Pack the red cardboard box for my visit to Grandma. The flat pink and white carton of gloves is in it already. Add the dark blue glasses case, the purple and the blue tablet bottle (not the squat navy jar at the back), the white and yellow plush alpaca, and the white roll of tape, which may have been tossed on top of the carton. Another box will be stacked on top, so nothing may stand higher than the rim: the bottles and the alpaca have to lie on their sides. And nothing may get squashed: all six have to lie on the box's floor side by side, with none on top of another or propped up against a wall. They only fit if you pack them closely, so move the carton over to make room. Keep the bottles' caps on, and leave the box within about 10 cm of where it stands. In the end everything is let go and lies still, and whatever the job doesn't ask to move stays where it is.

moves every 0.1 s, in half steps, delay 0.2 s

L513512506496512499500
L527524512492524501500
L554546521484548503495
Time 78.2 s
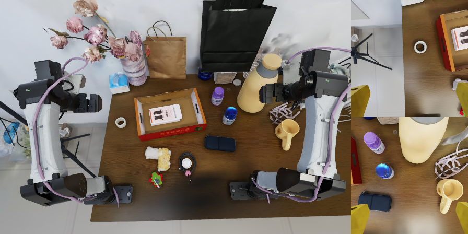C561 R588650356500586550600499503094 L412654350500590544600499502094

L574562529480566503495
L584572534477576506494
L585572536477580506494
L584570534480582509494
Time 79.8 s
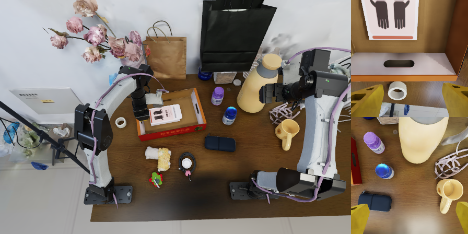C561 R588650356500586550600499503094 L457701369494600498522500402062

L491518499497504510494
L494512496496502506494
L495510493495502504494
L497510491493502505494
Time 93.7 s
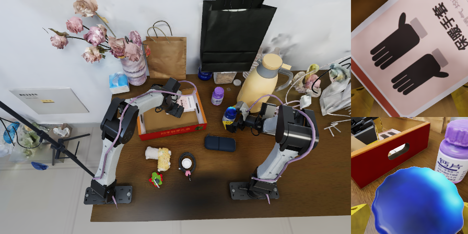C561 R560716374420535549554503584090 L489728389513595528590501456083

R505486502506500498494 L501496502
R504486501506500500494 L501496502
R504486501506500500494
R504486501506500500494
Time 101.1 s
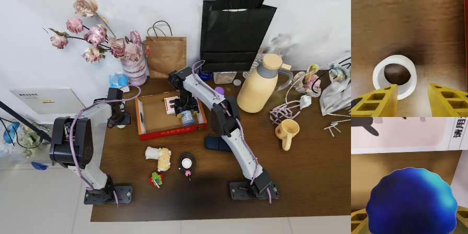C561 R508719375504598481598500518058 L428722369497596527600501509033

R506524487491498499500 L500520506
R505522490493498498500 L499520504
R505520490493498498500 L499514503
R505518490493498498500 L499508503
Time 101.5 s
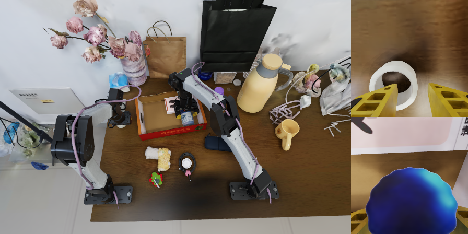C561 R508720374504598479598500518058 L428725370497596528600501509033

R507516489493498498500 L498504501
R506516487493498498500
R506516487492498496500
R506512487493498498500 L499504498
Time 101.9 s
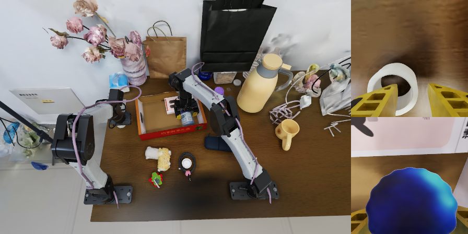C561 R508721374504598479598500518058 L428725371497596528600501509032

R505510490493498498500 L499504498
R505512490493498498500 L499504498
R505510490493498498500
R505510490493498498500
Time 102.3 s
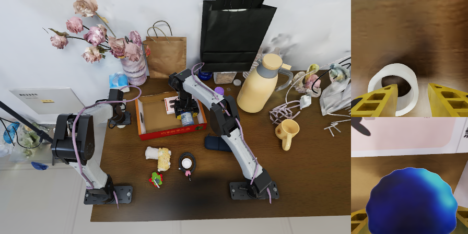C561 R508721374504598479598500518058 L428726371497596528600501508032

R505510490493498498500
R505510490493498498500
R505512490493498498500
R505510490493498498500
R505506490
R506504492
R506502492
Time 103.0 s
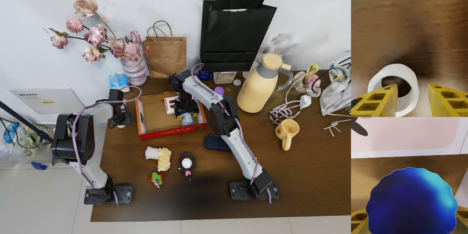C561 R508722374504597478598500518058 L428726371497596528600501508032

R506502492
R506502492
R506502492
R506502492
R506502492
R506502492
R506502492
R506502492
R506504492 L499506498498500501495
R504508492 L499512498498500501495
R504508494497500499514 L499512498498500501494
R502506495497500499510 L499508498498500501494
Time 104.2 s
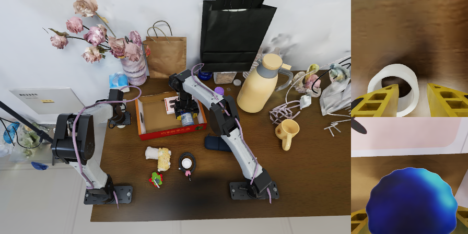C561 R509722373504597477598500519058 L428726371497596528600501508028

R503504497 L501506496498500501494
R504504499 L501504496498500501494
R502504499 L501502496498500501494
R502504499 L501500497500500500494
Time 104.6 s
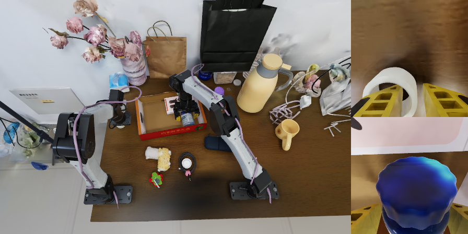C561 R509723373504597476598500518068 L428727371497596528600501508021

R501504497 L501500497500500500494
R501504497 L501500497500500500494
R502504499 L501498497500500500495
R502504499 L502498499500502500495
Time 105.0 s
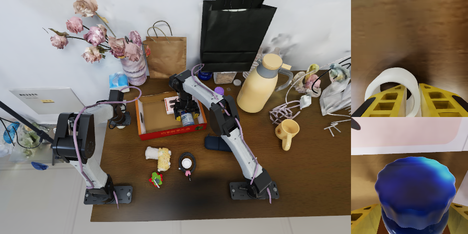C561 R509723373504597476598500518068 L428727371497596528600501508011

R502504499 L502498499500500500495
R502504499 L502498499500500500495
R502490499504498499500 L502498499500500500507
R502474499508498499500
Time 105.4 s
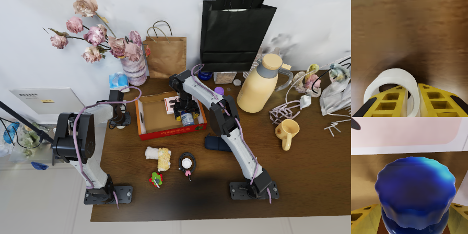C561 R509723373504597476598500518068 L428728371497596528600501508011

R500438500518498502500
R498398505527500505500
R496346514544500510500
R496318518553500513500
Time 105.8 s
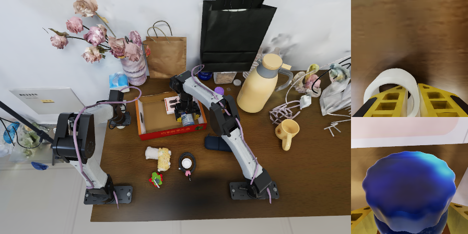C561 R511720372506597476598499519068 L428728371497596528600501508011

R518342521566500513500 L502472499
R539378527574502512500 L502448499
R561424540581504512507 L502398499
R556444569591504519507 L501348510
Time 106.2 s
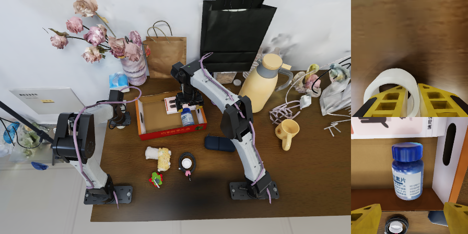C561 R515697371500600500598500520068 L428727369497597525600501508011

R555456589599502522509 L519320529511498500500
R559456600604502523505 L536322530511496500500
R557448607608500523508 L571370534506490500500
R553438608610500525505 L599412539503484501500
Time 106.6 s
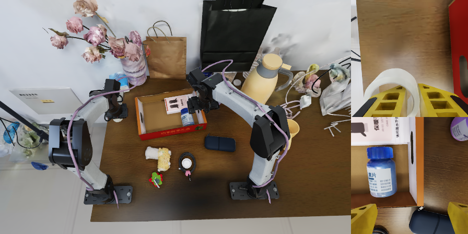C561 R529696372496595532598497518079 L430705375497595530600500508011

R552430607612500524507 L614452553503478503500
R552422605612500524505 L616478565506472504500
R554422606614498523507 L604496567506470504500
R555420608617498525505 L594500569508468504500
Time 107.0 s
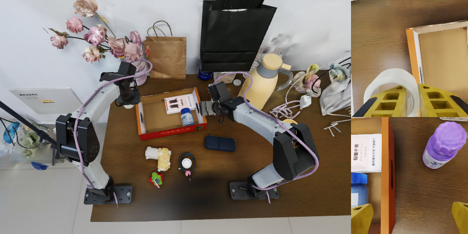C561 R542700379491575565598497517088 L450695383497595531599500510011

R531438606601496522500 L558522551501474502500
R511458602586494521500 L528546532494478502500
R494466585567494515500 L502546512492484501500
R487456564553494513500 L495532510494488500500
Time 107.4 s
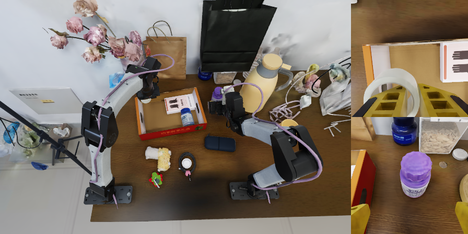C561 R552704390488550586599498515093 L465700390493596529598501519011

R482422545547496513500 L496506512502492499500
R486416533540498511500 L496494514504494499500
R491432522531500508500 L496492514506496498500
R493444517524500507500 L496492514506496498500
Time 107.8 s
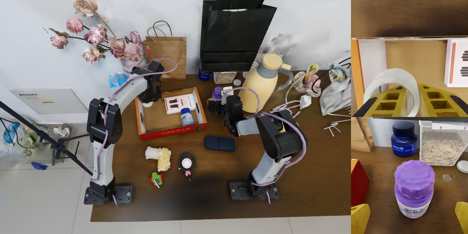C561 R551706395485539591599498517093 L464706390491597524598503522011

R493450515522500507500 L496492514506496498500
R495452515522500507500 L496492514506496498500
R495452515522500507500 L498492513506496498500
R495454515519500506500 L498492513506496498500
